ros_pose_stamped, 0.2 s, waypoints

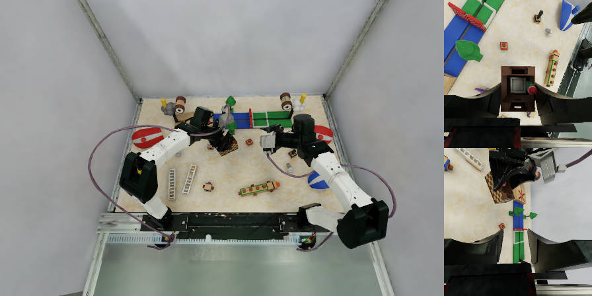R 310 -124 241, 38 84 -39, 71 0 70, 55. L 325 25 160, 21 -76 -61, -86 -44 26, 66. Camera -156 12 972, 49 4 -87, 1 -100 -4
right_pose: {position: {x: 0.3102, y: -0.1239, z: 0.2415}, orientation: {x: -0.447, y: -0.703, z: -0.547, w: 0.078}}
right_gripper: {position: 0.0554}
left_pose: {position: {x: 0.3252, y: 0.0252, z: 0.1599}, orientation: {x: 0.795, y: -0.418, z: 0.299, w: 0.323}}
left_gripper: {position: 0.0663}

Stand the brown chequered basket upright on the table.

right_pose: {position: {x: 0.3105, y: -0.1639, z: 0.2015}, orientation: {x: -0.583, y: -0.641, z: -0.490, w: 0.095}}
right_gripper: {position: 0.0519}
left_pose: {position: {x: 0.3252, y: 0.0152, z: 0.1399}, orientation: {x: 0.742, y: -0.502, z: 0.306, w: 0.324}}
left_gripper: {position: 0.0252}
